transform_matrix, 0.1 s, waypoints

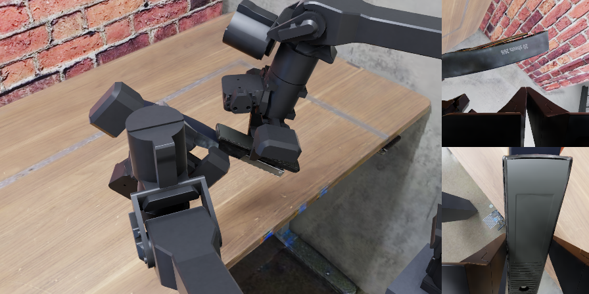R 312 -91 220, 22 22 -95, 76 -65 3, 33. L 370 36 328, 78 -62 -4, 47 55 69, 0. Camera -78 359 724, 55 -53 -65, -69 -72 0
right matrix: 0.608 0.764 0.218 0.312 0.732 -0.645 0.219 -0.091 0.308 0.026 -0.951 0.220; gripper: 0.033
left matrix: 0.411 0.470 0.781 0.370 0.560 0.546 -0.623 0.036 -0.719 0.694 -0.039 0.328; gripper: 0.000

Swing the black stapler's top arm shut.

right matrix: 0.605 0.766 0.217 0.306 0.734 -0.642 0.222 -0.085 0.309 0.025 -0.951 0.220; gripper: 0.000
left matrix: 0.382 0.506 0.774 0.370 0.494 0.596 -0.633 0.036 -0.781 0.624 -0.022 0.330
